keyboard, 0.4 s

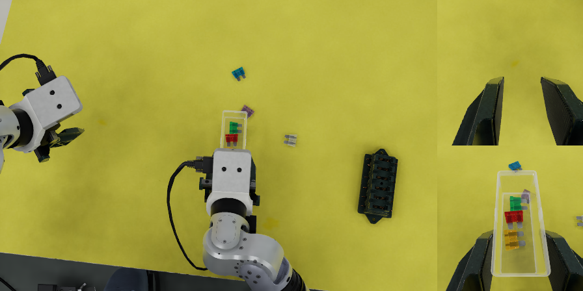R 20 943 190, 6 54 84, 100 -2 -6, 37. L -208 897 231, 47 83 30, 48 4 -88, 31. Camera 992, 0 98 21, 100 0 0

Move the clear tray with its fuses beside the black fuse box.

R> d41 f1 s15 e2 x37
